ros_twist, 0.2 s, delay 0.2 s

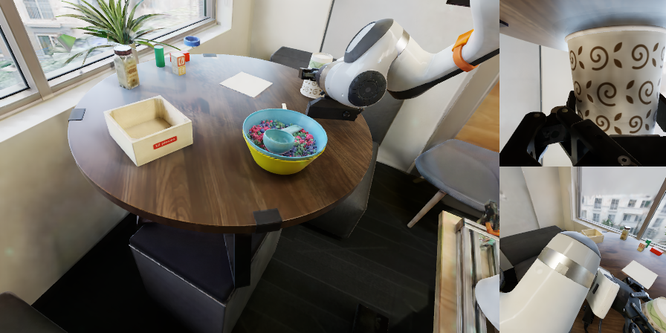R 619 -296 61, 50 -80 -33, 85 52 0, 72. Camera 413 519 393, 32 -67 -67, -85 -51 10

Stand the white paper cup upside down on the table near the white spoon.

twist: {linear: {x: 0.002, y: 0.000, z: 0.000}, angular: {x: 0.00, y: 0.00, z: 0.00}}
gripper: {position: 0.071}
